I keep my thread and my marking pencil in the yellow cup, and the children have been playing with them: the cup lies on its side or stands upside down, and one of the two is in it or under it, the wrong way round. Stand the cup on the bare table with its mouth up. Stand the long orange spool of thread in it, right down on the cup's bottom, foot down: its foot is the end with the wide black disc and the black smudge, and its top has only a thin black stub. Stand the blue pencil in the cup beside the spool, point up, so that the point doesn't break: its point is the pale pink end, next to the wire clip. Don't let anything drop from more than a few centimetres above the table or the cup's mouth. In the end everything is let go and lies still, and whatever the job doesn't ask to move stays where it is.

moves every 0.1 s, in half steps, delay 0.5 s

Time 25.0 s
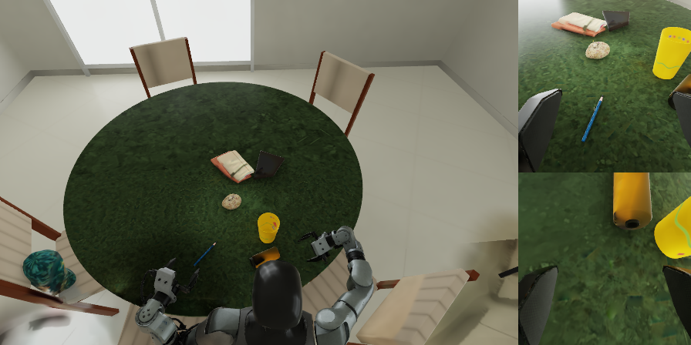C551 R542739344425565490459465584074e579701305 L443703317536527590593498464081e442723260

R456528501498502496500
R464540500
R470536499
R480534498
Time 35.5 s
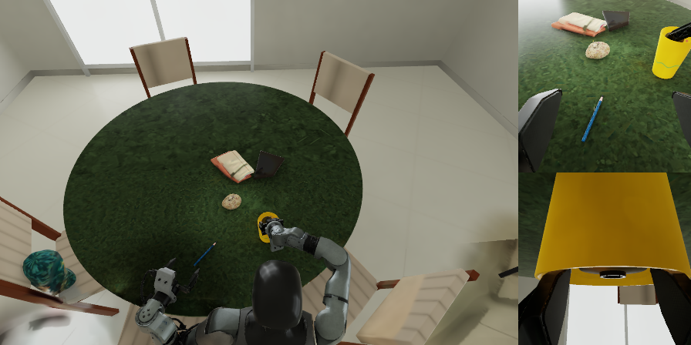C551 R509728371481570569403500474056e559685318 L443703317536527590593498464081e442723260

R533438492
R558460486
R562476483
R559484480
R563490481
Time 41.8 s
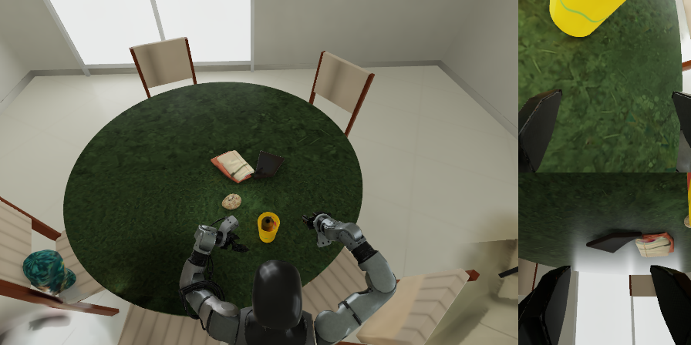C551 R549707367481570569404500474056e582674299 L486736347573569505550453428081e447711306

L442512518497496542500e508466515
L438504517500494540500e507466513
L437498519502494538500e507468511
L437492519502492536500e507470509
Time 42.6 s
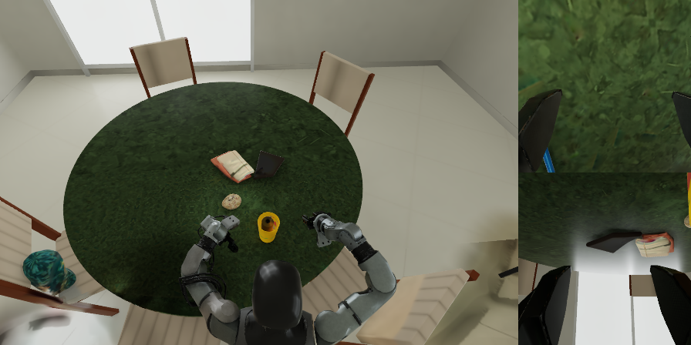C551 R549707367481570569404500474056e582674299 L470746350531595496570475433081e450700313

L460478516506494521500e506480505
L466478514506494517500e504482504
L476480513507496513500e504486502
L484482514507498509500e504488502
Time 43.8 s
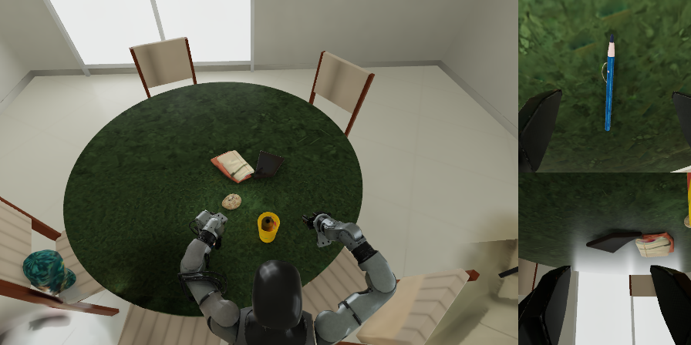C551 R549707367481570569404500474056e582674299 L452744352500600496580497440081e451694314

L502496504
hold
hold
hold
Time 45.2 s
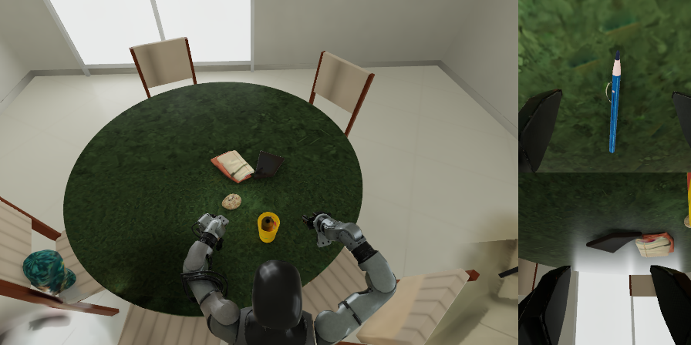C551 R549707367481570569404500474056e582674299 L452755353500600498579499439081e452699315

L502502496
hold
hold
L498504498498500502460
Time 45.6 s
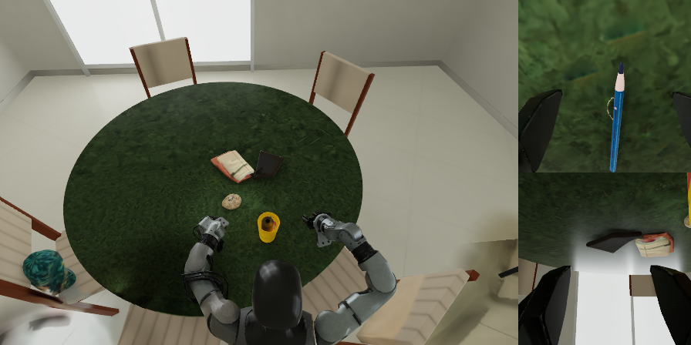C551 R549707367481570569404500474056e582674299 L452756354500600500579500439081e452701315

L496508498498500502460
L496510498498500502460
L500506498498500500475
L502502500498500500464
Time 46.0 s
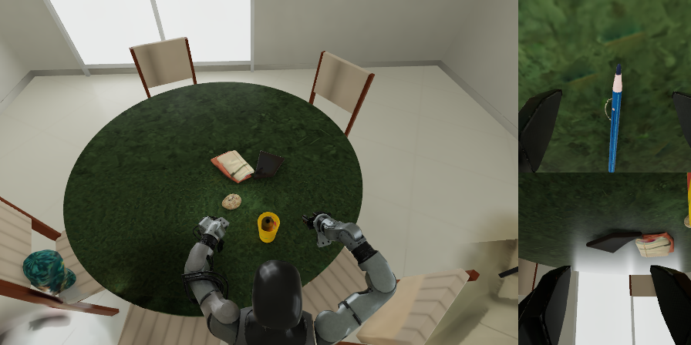C551 R549707367481570569404500474056e582674299 L452757354501600499579499439074e452702315

L502502500500500500473
L502502500500500500488
L502502500500500500494
L502502498498500500494
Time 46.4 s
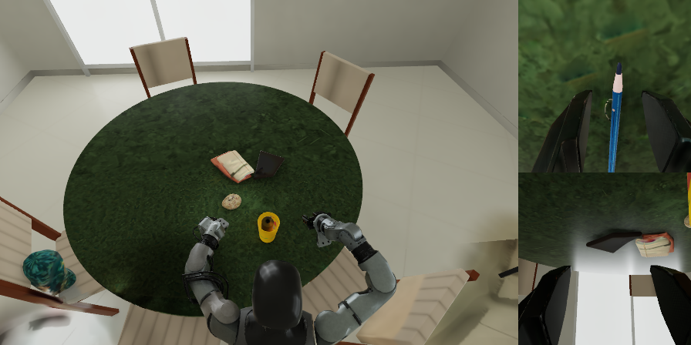C551 R549707367481570569404500474056e582674299 L452758354500600499580499439027e452702315

L502502498498500500494
L502492500
L502482500
L500482500
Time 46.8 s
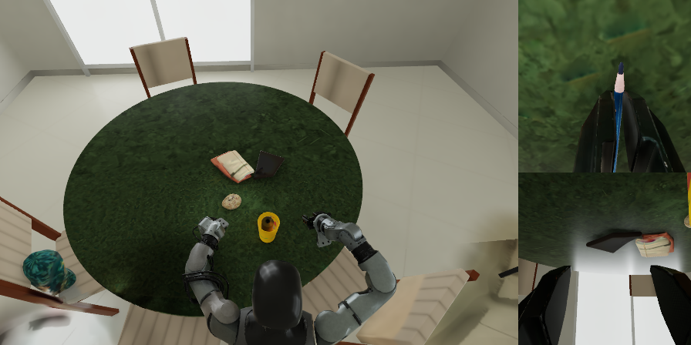C551 R549707367481570569404500474056e582674299 L452758354500600499580499440006e453702315

L496486502
L494492503
L494494503
L493494505
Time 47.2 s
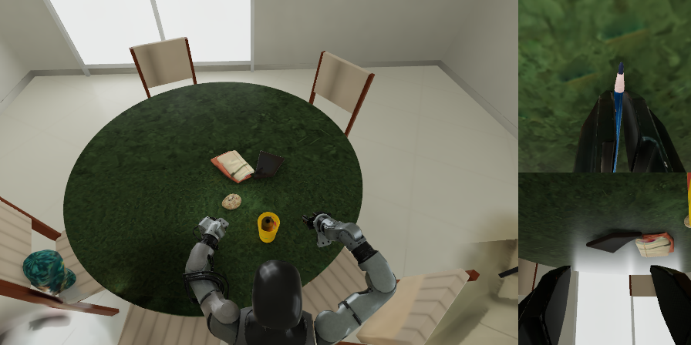C551 R549707367481570569404500474056e582674299 L453757353501600497579498439006e453702315

L494494503
L494494503
L498496502
hold
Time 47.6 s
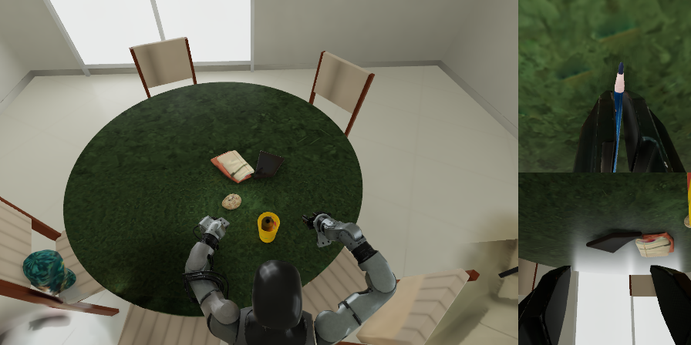C551 R549707367481570569404500474056e582674299 L453756353501600497579498439006e453701315

hold
hold
hold
L506498503502502496494e498498500
L521488510505504489494e496492500
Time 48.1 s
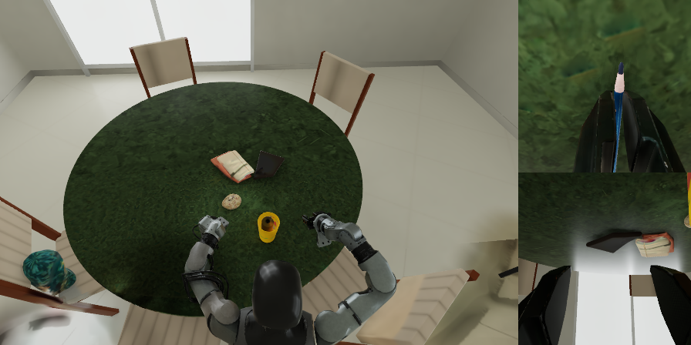C551 R549707367481570569404500474056e582674299 L452755354500600498580499440006e452700315

L546472521511506475494e496486500
L573452532518510462494e494478499
L592432539524514450494e492472497
L612410541529520443494e491466495
L623388538533524437494e491464495
L628368528536528434494e489464491
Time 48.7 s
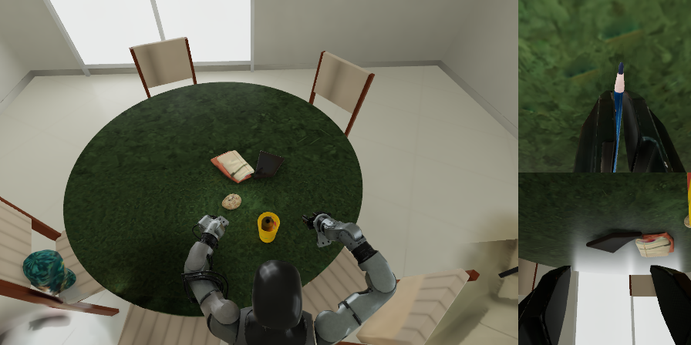C551 R549707367481570569404500474056e582674299 L454753355505600501579497438006e452699315

L627352516538530432494e489464489
L623340502538532434494e489466489
L610340486537530440494e489468487
L595348475532530445494e491474487
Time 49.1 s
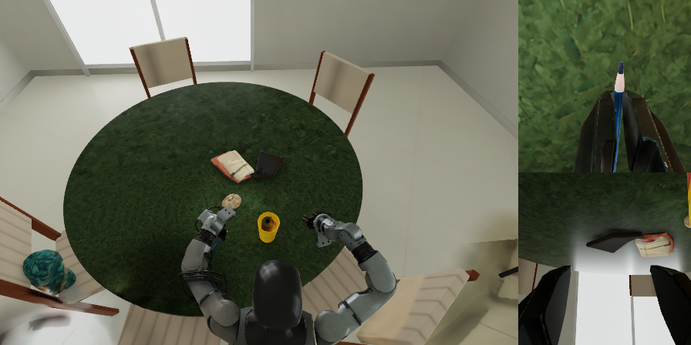C551 R549707367481570569404500474056e582674299 L470738363534593516570486430006e451693314

L576366468527528453494e493478489
L558394468520522462494e495484491
L539428476513514473494e497490494
L524462485508510485494e498496498
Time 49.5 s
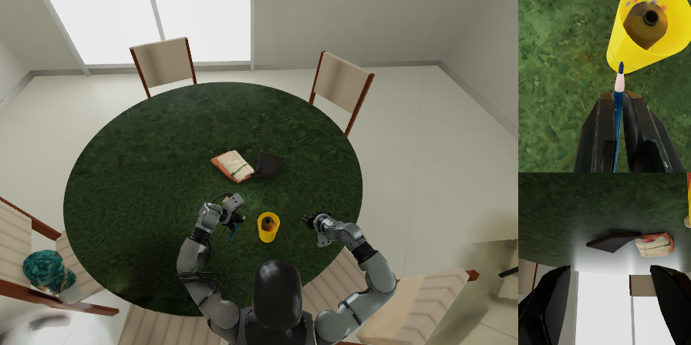C551 R549707367481570569404500474056e582674299 L489712365568569526551482416006e449687312

L513482491503506492494
L509488495501504494494
L506490497
L506492497
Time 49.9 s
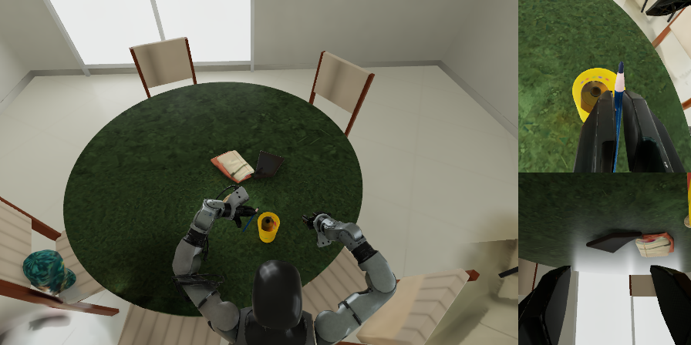C551 R549707367481570569404500474056e582674299 L499694361583549525537485408006e448683310

L506494497
L506494497
L504496498
hold
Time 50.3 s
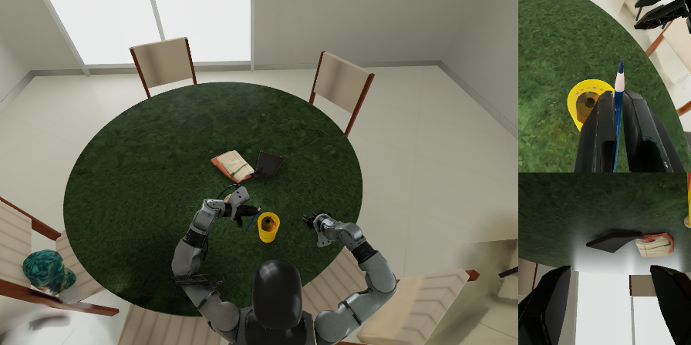C551 R549707367481570569404500474056e582674299 L500692360584548525536486408006e447683310

hold
L504502500502502500494e500504500
L514506504504504496494e502510504
L525512507509510491494e503520508
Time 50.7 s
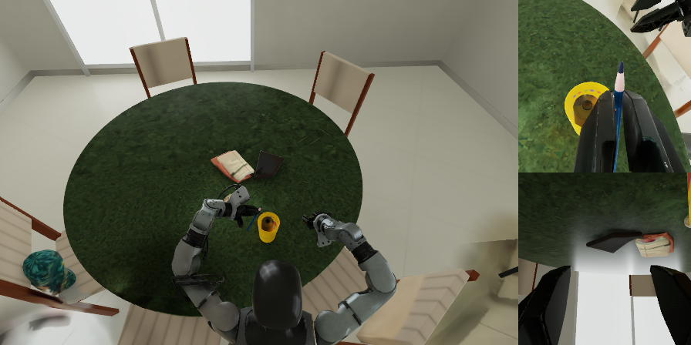C551 R549707367481570569404500474056e582674299 L501691360585546524534485407006e448683310

L535514508514514483494e505530511
L544510507519518476494e505538511
L546506505521518470494e507544511
L544500503524516466494e507548509
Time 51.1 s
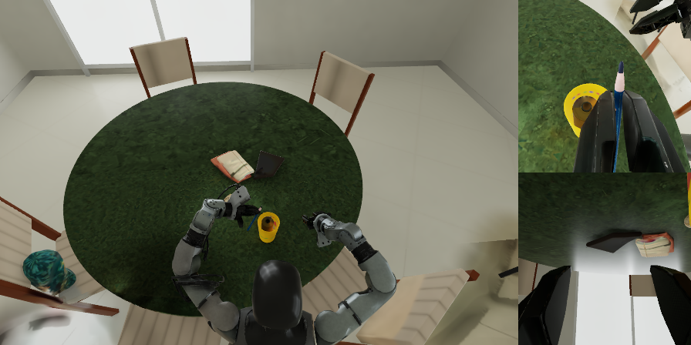C551 R549707367481570569404500474056e582674299 L501692360586545523533485407006e448684311

L538496500524514464494e506548505
L530490499522510464494e506546503
L522488498520506466494e506540501
L514488498515502472494e502532498
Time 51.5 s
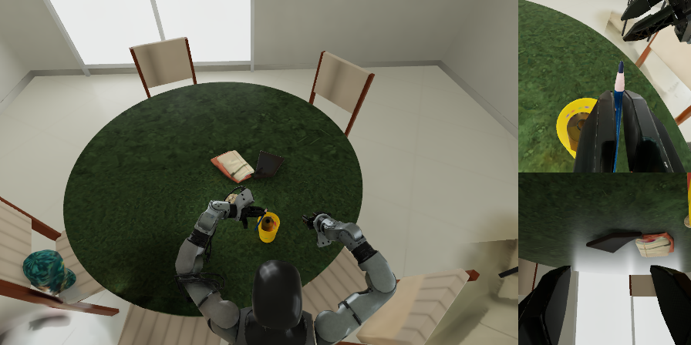C551 R549707367481570569404500474056e582674299 L509696361594530516521489403006e449692313

L506486499512502481494e502518498
L504488498507502491494e502508500
L500492500
L500496498
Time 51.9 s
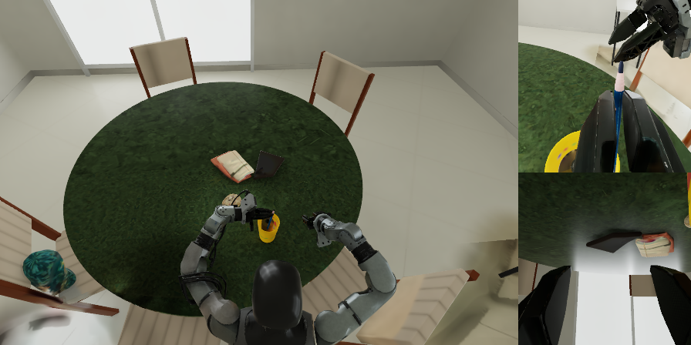C551 R549707367481570569404500474056e582674299 L514698361599510513514494401006e450699313

hold
hold
hold
hold
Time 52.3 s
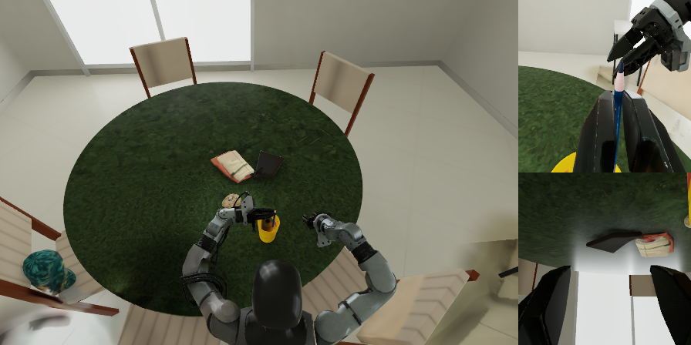C551 R549707367481570569404500474056e582674299 L515696361599501513513498401006e450702313

hold
L498512504e500506500
L497538512502498498494e506520499
L496572518504496498494e510538497
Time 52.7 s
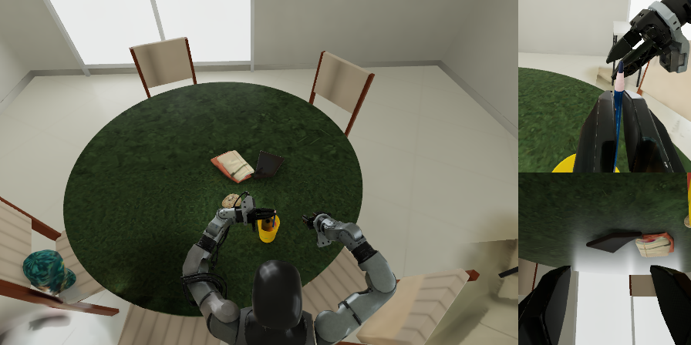C551 R549707367481570569404500474056e582674299 L515696361599501512512498401006e450702313

L496602514506498499494e517552494
L496614504508500503494e517556490
L497606494508500505494e515548488
L497576490508502505494e509532491
L501538492506502503494e505514494
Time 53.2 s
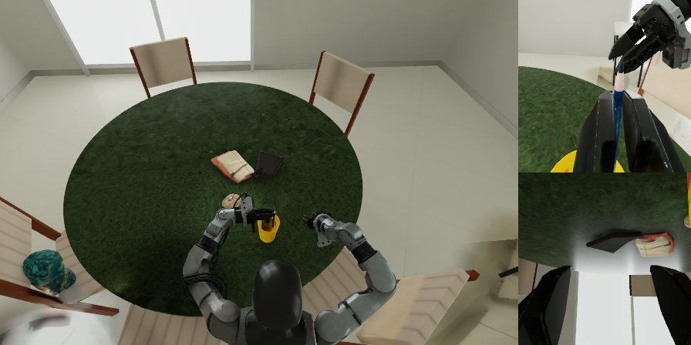C551 R549707367481570569404500474056e582674299 L515701362599500514514498401006e451706313

L502514496
L502506496
L502506496
L502506496
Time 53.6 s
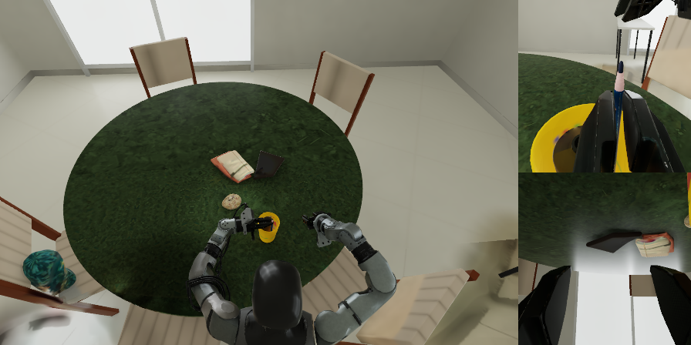C551 R549707367481570569404500474056e582674299 L514720362599501514514501401006e454713311

L502506496
L502504496
hold
hold
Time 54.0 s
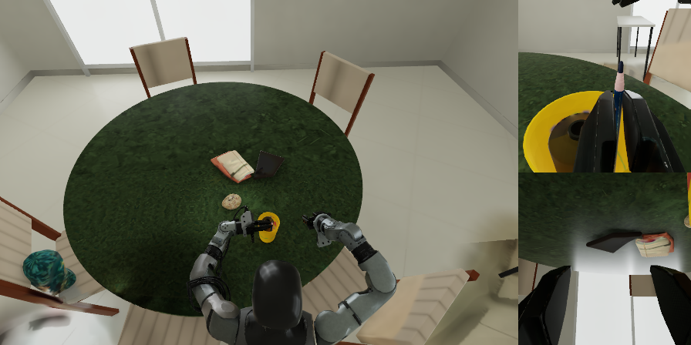C551 R549707367481570569404500474056e582674299 L514721362599500514514502401006e454714311

L500500500500500500514
L500500500500500500510
L500500500500500500506
hold
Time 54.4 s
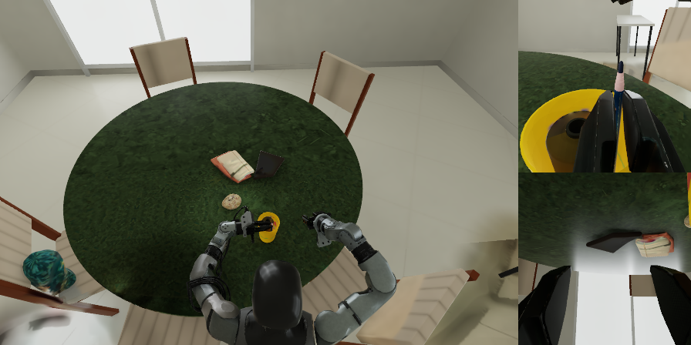C551 R549707367481570569404500474056e582674299 L514721362599501514514502401006e454714311

hold
hold
hold
hold
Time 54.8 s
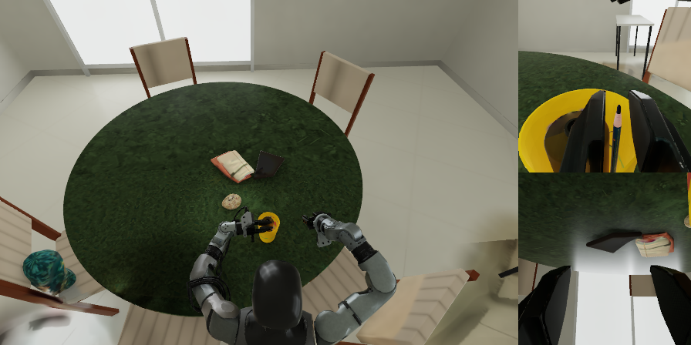C551 R549707367481570569404500474056e582674299 L514721362599501514514502401016e454714311

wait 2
L486490502e492492499
L449464504498498502500e473476493
L409426502e453454485
L388394491e442442475
L400386479501502492500e451442472
L432412474501504492500e466458476
L472448483501504492500e485478488
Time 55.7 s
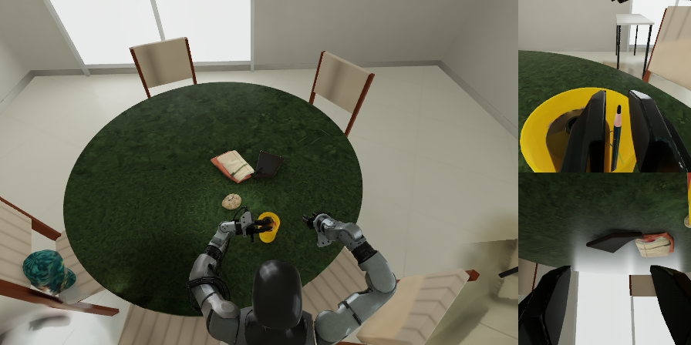C551 R549707367481570569404500474056e582674299 L511721362599503514514502401015e451712310

L493476493501502494500
L498488500
L496490502
L496492502
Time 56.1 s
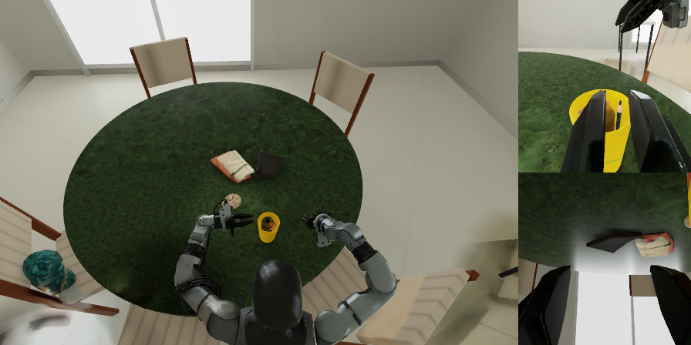C551 R549707367481570569404500474056e582674299 L493704360599503515515503401015e444705306

L496492502
L496494502
L498496502
L498496502
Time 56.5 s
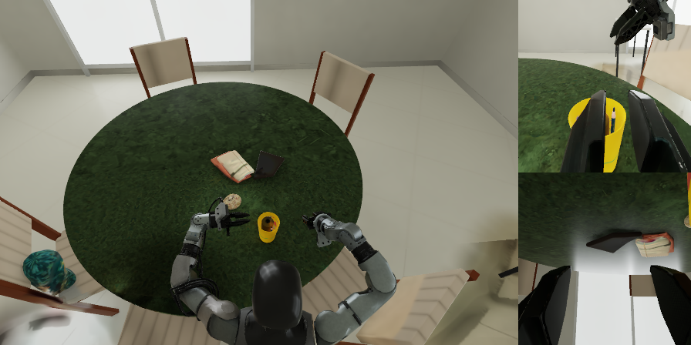C551 R549707367481570569404500474056e582674299 L492702359599502513513502401015e443703305

hold
hold
hold
hold
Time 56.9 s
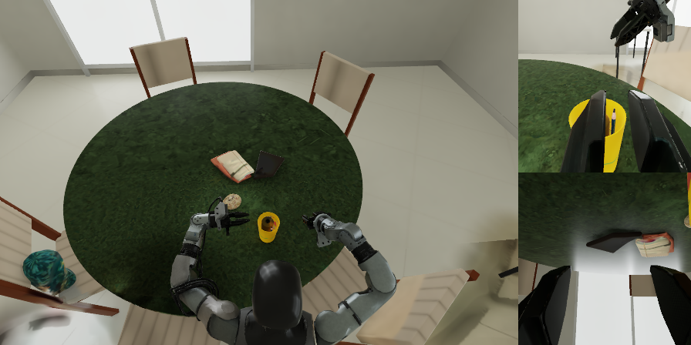C551 R549707367481570569404500474056e582674299 L492702359599501514514502401015e443702305

hold
hold
hold
hold
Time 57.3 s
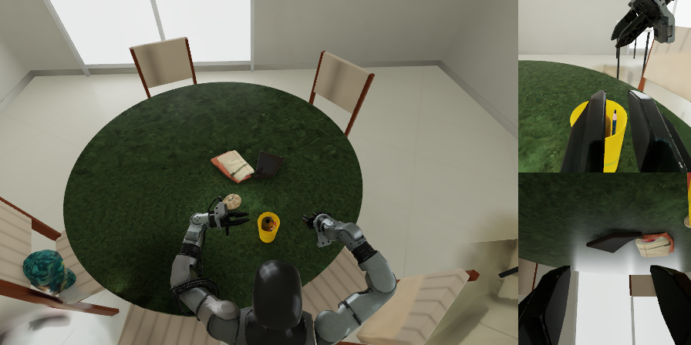C551 R549707367481570569404500474056e582674299 L492701359599501514514503401015e443702305

hold
hold
hold
hold
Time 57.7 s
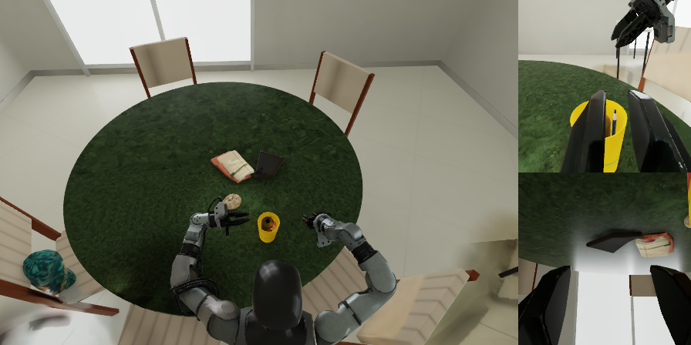C551 R549707367481570569404500474056e582674299 L492701359599501514514503401015e443702305

hold
hold
hold
hold
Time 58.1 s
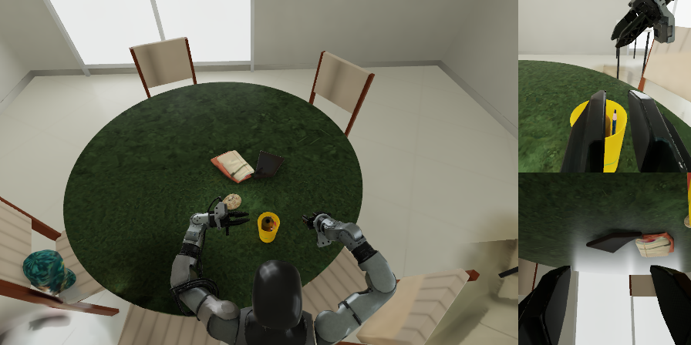C551 R549707367481570569404500474056e582674299 L492701359599501514514503401015e443702305

done
